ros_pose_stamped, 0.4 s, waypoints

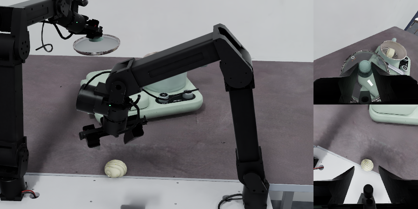R 92 60 96, 40 17 -90, 42 -91 2, 68. L 511 168 239, 68 -46 -58, -55 -83 1, 35. Camera -835 -107 752, 87 5 -50, 5 -100 0
right_pose: {position: {x: 0.0924, y: 0.0600, z: 0.0964}, orientation: {x: -0.952, y: -0.212, z: -0.220, w: 0.040}}
right_gripper: {position: 0.0684}
left_pose: {position: {x: 0.5111, y: 0.1682, z: 0.2394}, orientation: {x: 0.851, y: -0.254, z: 0.439, w: 0.138}}
left_gripper: {position: 0.0354}

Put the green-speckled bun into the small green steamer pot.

right_pose: {position: {x: 0.0977, y: 0.0555, z: 0.0186}, orientation: {x: -0.952, y: -0.211, z: -0.217, w: 0.041}}
right_gripper: {position: 0.0689}
left_pose: {position: {x: 0.5112, y: 0.1681, z: 0.2393}, orientation: {x: 0.851, y: -0.254, z: 0.439, w: 0.138}}
left_gripper: {position: 0.0000}
